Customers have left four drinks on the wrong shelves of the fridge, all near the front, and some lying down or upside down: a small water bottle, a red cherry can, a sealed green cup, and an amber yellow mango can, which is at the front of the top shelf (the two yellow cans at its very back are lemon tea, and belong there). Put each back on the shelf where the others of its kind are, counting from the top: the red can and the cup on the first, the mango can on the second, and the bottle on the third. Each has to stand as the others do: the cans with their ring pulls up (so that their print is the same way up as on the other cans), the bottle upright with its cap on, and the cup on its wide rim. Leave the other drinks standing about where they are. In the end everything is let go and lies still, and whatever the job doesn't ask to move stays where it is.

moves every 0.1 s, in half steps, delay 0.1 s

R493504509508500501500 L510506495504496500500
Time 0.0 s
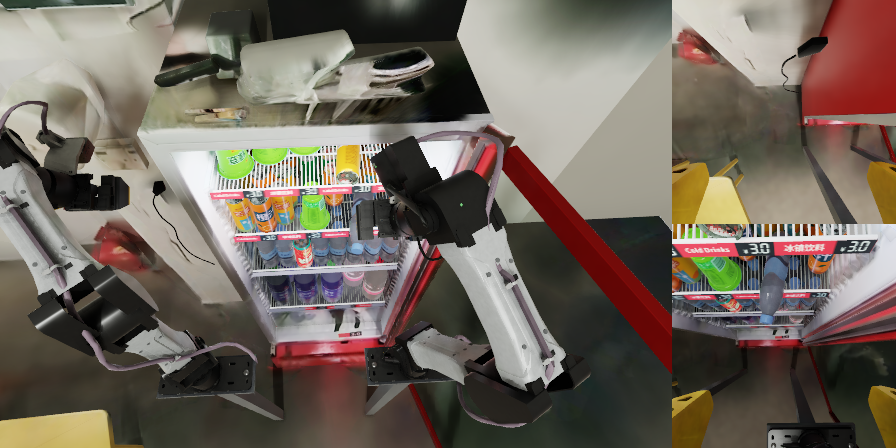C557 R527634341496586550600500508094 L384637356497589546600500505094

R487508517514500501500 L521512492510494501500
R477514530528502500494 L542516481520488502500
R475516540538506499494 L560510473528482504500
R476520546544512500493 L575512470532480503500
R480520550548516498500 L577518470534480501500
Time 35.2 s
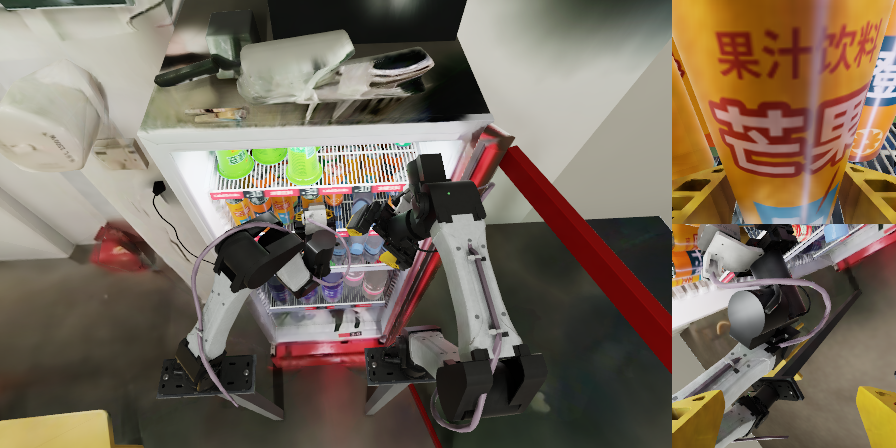C557 R515654340446582517573556462079 L485700393489514598599500512057

L504506476498502502515
L500494456
R506508501504500494500 L496488433
R514518501509498489500 L497474417502492498500
R528536504516494477500 L492452423505492490500
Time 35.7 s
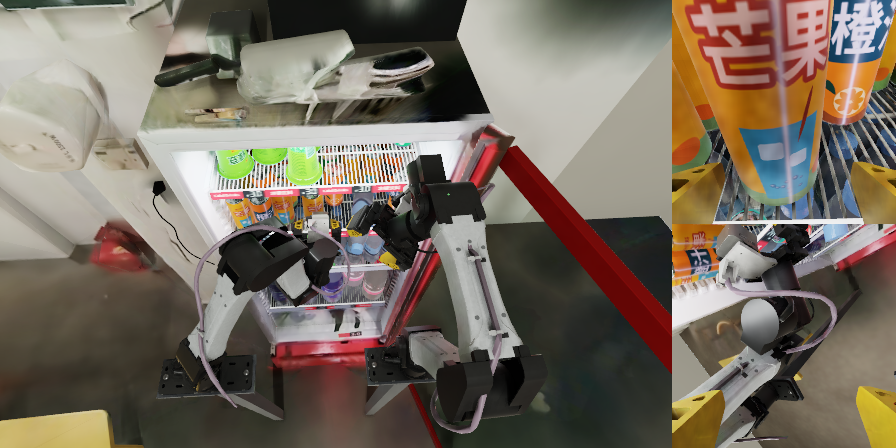C557 R515655340446582518573557462079 L487705386494519598600504505075

R541550510523492468500 L486440431503492488500
R549564512527490460493 L476438448497496484500
R553572513530490454493 L473434462494500479500
R547578516530492454493 L472426472490506473500
R541582517528494454500 L476424474487516469500
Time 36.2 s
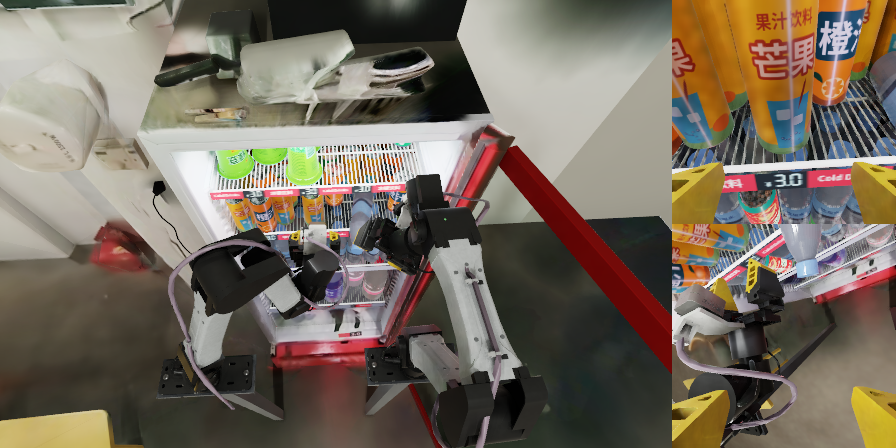C557 R521666341459586530584548476073 L486698375498526597600502502075

R527582518526498456500 L478420472481522464500
R518582520524502458500 L476422472477524462500
R506580523523506462495 L483420468477526460500
R502578524521512464495 L487424465475528458500
R496574524521516468495 L487428461473530460500
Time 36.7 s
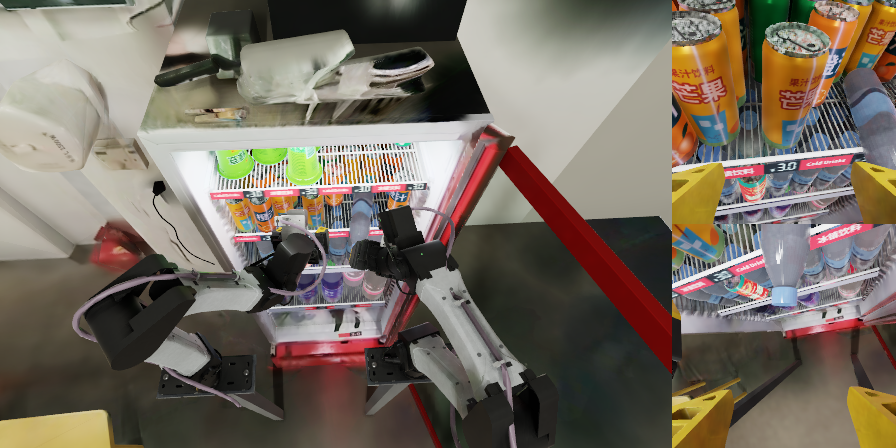C557 R520683345474586544594532493067 L480684369517542589598484489075

R494570528523520470500 L489426459473530460500
R490568527522520472500 L497414460475530460500
R490570527522522472500 L503400462479530458500
R488566527524522474500 L505392462480530456500
R486562527524522476500 L504394458479532458500
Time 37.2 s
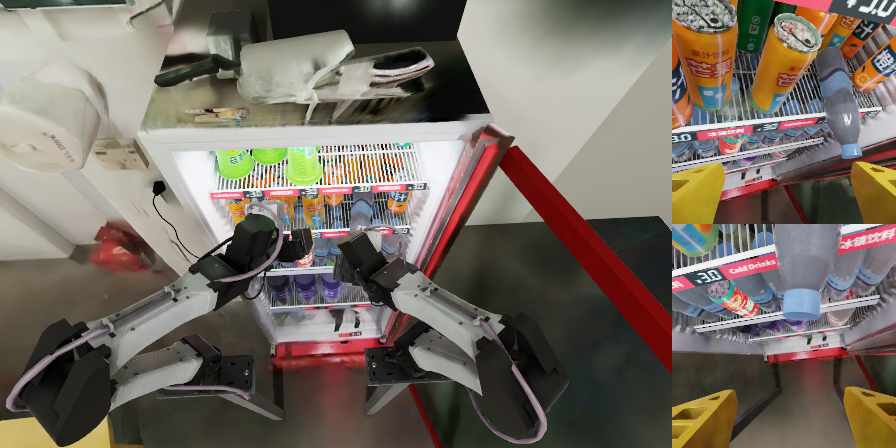C557 R511698349485581557598519498064 L474674360539557572590461482075

R484558527526520478495 L504396452477532460500
R484558527528518480495 L505396446477534460500
R484558527530516480500 L505394442479534460500
R484558527528516480500 L505394440481534460500
R484558527528514482500 L507394436483534462500
